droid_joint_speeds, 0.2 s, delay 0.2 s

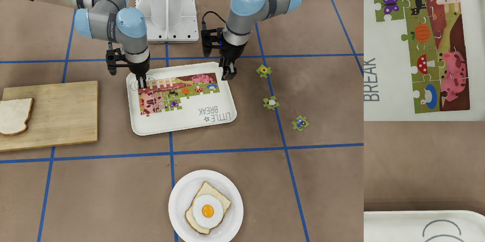R joints 20 -58 98 -88 103 160, 332 -104 17, 0 -1 -100, -99 -10 0, 0. L joints -28 -114 -112 -86 -109 18, 344 185 100, -1 0 -100, -100 -1 1, 55. Camera 852 -40 828, -41 8 -91, 8 100 5

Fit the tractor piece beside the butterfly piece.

[0.00, 0.00, 0.00, 0.00, 0.00, 0.00, 1.00, 0.00, 0.00, 0.00, 0.00, 0.00, 1.76, 0.37]
